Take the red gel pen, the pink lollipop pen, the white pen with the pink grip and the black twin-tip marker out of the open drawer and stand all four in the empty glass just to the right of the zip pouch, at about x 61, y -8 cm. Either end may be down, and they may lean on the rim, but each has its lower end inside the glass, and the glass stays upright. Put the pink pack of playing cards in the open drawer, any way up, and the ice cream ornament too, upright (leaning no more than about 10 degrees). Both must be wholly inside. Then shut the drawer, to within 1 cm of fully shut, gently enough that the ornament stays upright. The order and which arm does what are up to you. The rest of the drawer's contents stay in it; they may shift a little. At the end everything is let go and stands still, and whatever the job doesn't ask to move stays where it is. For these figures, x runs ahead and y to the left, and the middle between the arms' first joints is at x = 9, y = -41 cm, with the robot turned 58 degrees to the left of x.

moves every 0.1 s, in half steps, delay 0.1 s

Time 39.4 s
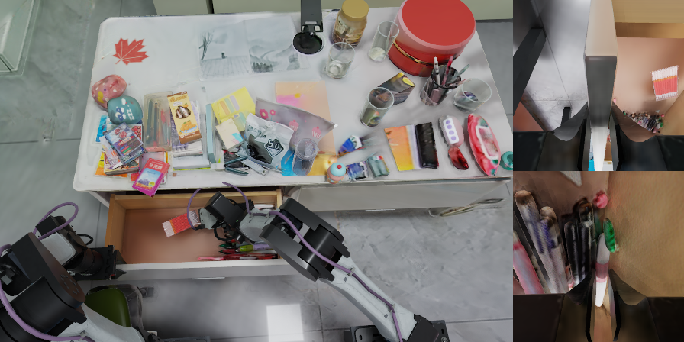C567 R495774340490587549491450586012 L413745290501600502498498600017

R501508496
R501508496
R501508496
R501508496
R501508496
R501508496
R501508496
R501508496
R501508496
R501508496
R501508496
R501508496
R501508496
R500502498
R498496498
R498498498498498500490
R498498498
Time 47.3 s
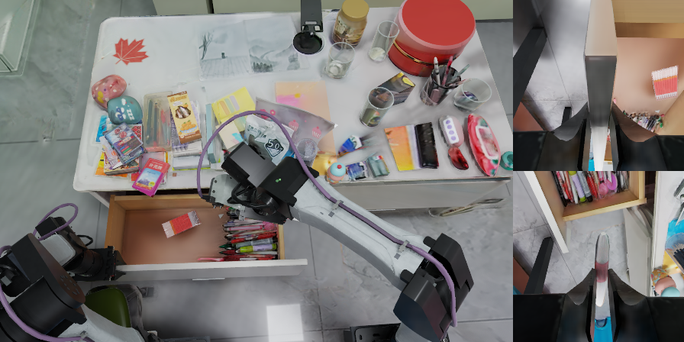C567 R511696313482597514518489598012 L413745290501600502498498600017

R524448550524522533490 L502500486
R529442554526524536490 L502500486
R531440559527524538490 L501500490
R525450554524522533490 L501500490
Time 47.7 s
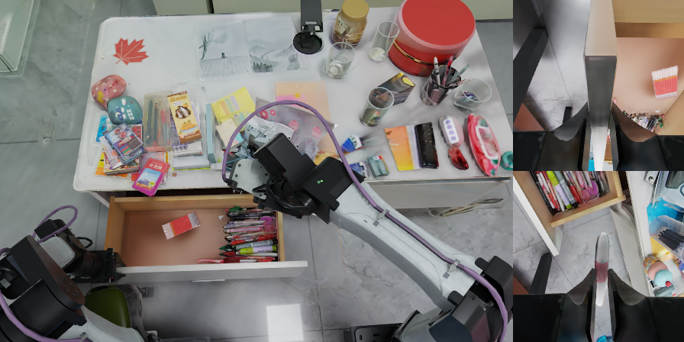C567 R518689317472593525531484594012 L413745288501600502498498600017

R530444560528522536490 L501500490
R530442562529522540490 L502500488
R527452558526520536490 L501500490
R530444564530522536490 L501500490
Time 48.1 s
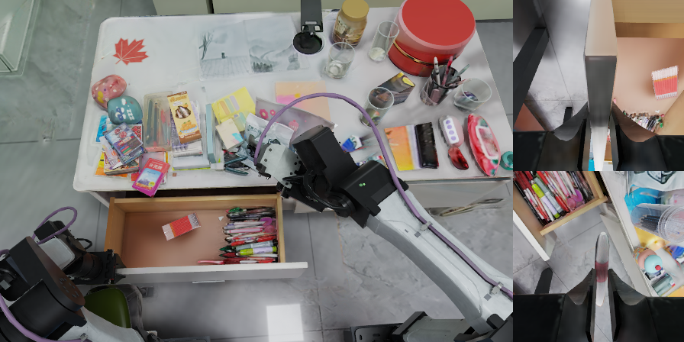C567 R527683321464586536543481588012 L413745288501600502498498600017

R531442569533522539490 L501500490
R528450564530518534490 L501500490
R535444569531520536490 L502500488
R536440575535520539490 L502500488
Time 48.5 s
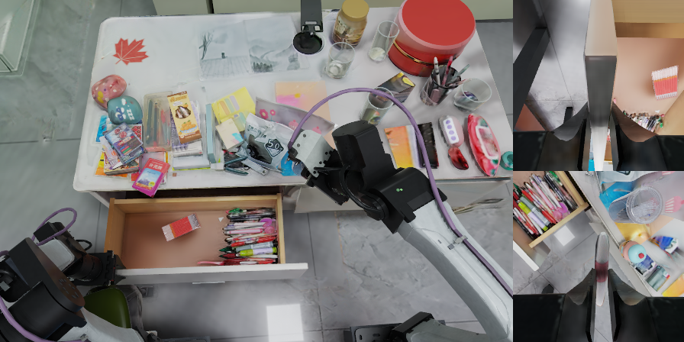C567 R535679326459578547555481581012 L413745287500600502498498600017

R531448569532518534490 L502500488
R537444573534520535490 L502500488
R538440578537518537490 L502500488
R537446573534518535490 L502500488
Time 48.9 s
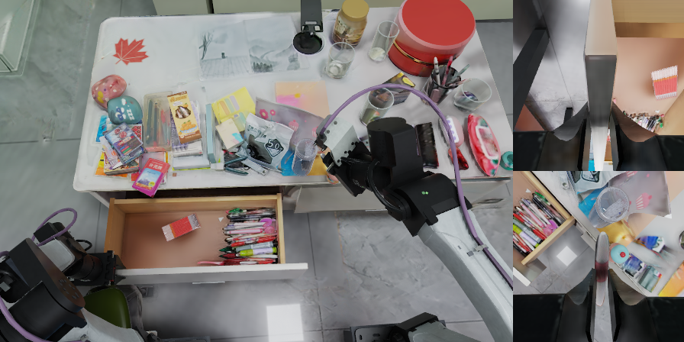C567 R542677331456570556565482574012 L413745287500600503498497600017

R542442576536518535490 L502500488
R542438580540518536490 L502500488
R541442574538516531490 L502500488
R546440577540518532490 L502500488
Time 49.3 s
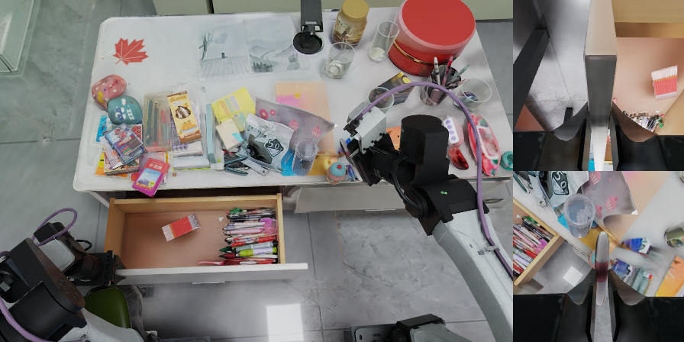C567 R550676338454560566575486565012 L413745287500600503498497600017

R550434581542518534490 L502500488
R548436577540516530490 L502500488
R552438578540518530490 L502500488
R549444575538516529490 L502500488
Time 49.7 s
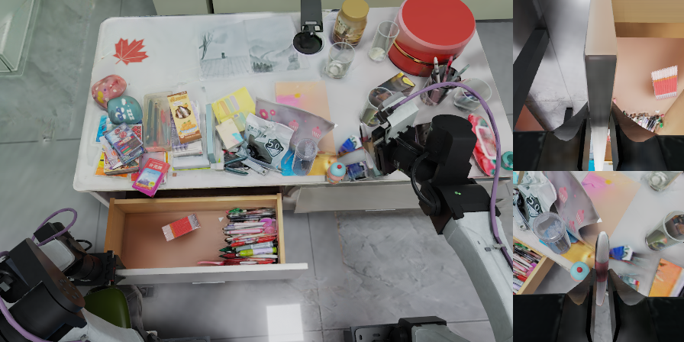C567 R560673346456547576584491554012 L413745287500600503498497600017

R551454573537516527490 L502500488
R536460561530512520490 L502500488
R531458555530508516490 L502500488
R530456550528508516490 L502500488
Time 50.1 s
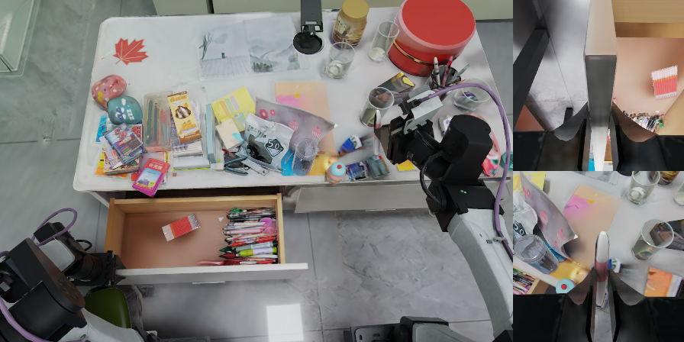C567 R567671353458534584589497545012 L413745287500600503498497600017

R536460549526510514490 L502500488
R532466545524510513490 L502500488
R527468540523508511490 L502500488
R527470538523506509490 L502500488
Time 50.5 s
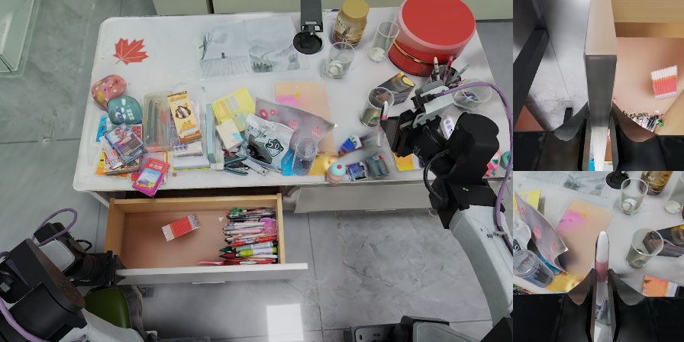C567 R570669356460527588591500541012 L413745287500600503498497600017

R527470538521506507490 L502500488
R528472536521506507490 L502500488
R526472534519506507490 L502500488
R522472529520506505490 L502500488
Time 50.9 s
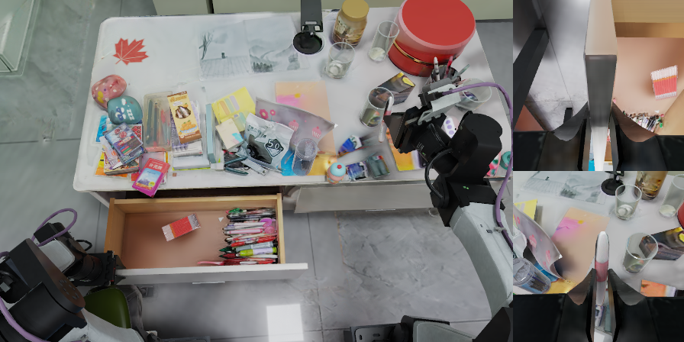C567 R572668359462523589592502539012 L413745287500600503498497600017

R519474527518504502490 L502500488
R517476524516504502490 L502500488
R517478522516502502490 L502500488
R515480522516502500490 L502500488
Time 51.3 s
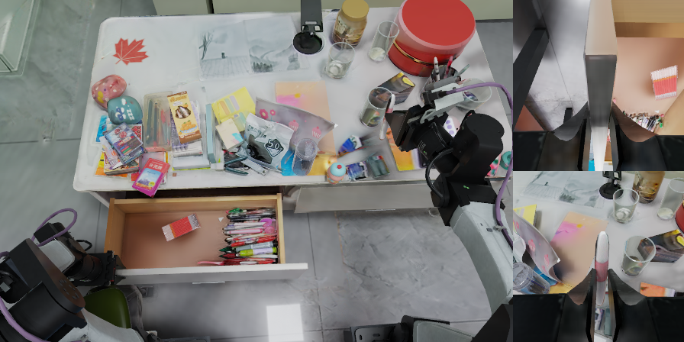C567 R573667359462522590592503538012 L413745287500600503498497600017

R515480522516502500490 L502500488
R512480518514502500490 L502500488
R508478513512502500490 L502500488
R505478509512500500490 L502500488
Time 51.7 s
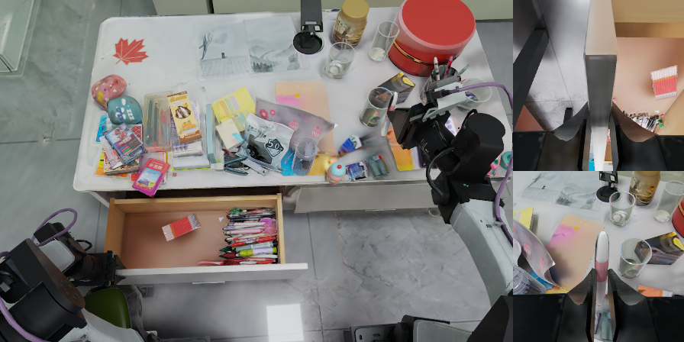C567 R574667361463519591593503537012 L413745287500600503498497600017

R501484506508500499490 L502500488
R499490504 L502500488
L502500488
L502500488
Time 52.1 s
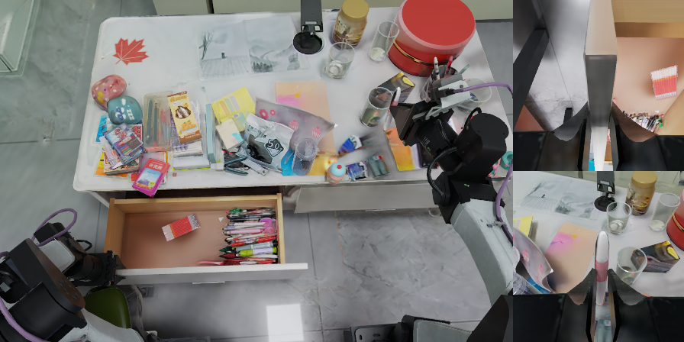C567 R575664362463515592593501537012 L413745287500600503498497600017

L502500488
L502500488
R504502531 L502500488
R508502560 L502500488
R510494574 L502500488
R511476582 L502500488
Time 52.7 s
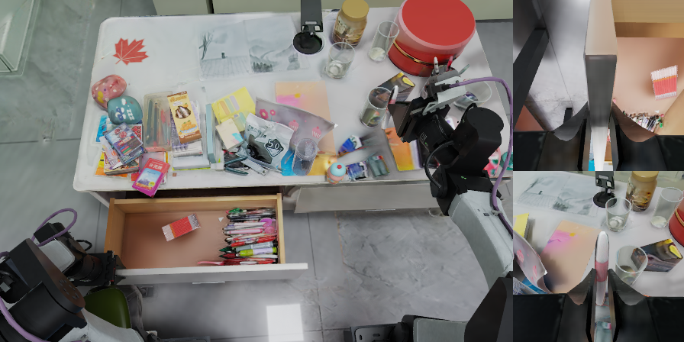C567 R575668365463518591593502537012 L413745287500600503498497600017

R509466584508500499490 L502500488
R510468580508500499490 L502500488
R508478574 L502500488
R507482570 L502500488
